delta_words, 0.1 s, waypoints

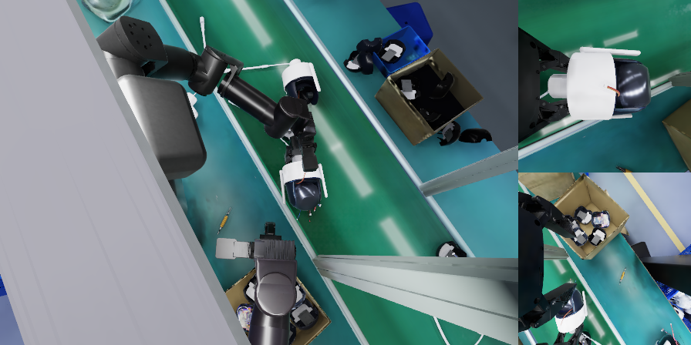R 24 914 -8, 0 100 0, 7 0 100, 103. L 154 1142 324, 2 98 -21, -99 -1 -13, 61. Camera 1206, 0 97 24, 100 0 0

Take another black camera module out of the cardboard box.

R near 1 tipaway 0 L right 8 down 13 near 2 tipaway 0 close 41
